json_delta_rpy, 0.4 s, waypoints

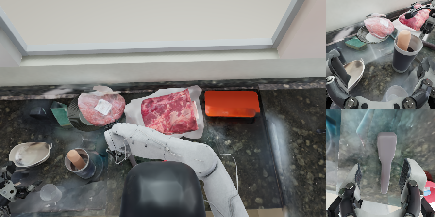R 416 136 68, 8 4 -100, 39 -92 0, 67. L 305 478 240, 84 -53 -14, -54 -84 0, 120. Camera 41 -13 1262, 44 -2 -90, -4 -100 0

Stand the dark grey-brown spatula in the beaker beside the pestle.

{"right": {"position": {"x": 16.2, "y": -2.7, "z": -0.9}, "rotation": {"roll": 1.3, "pitch": -2.6, "yaw": 0.1}, "grip": 0.55}, "left": {"position": {"x": -0.2, "y": -0.1, "z": 0.0}}}
